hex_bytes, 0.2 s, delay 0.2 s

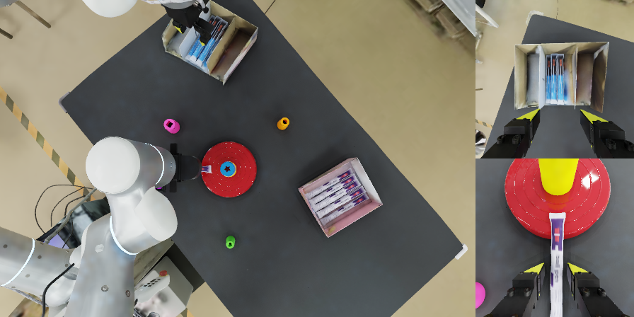R -167 824 13, 15 99 0, 0 0 -100, 34. L -118 692 365, 0 100 0, 86 0 -51, 59. Camera 845, 0 100 5, 100 0 0

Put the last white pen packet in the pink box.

7F980980A8017F87FFFFF8008008008008008004B2
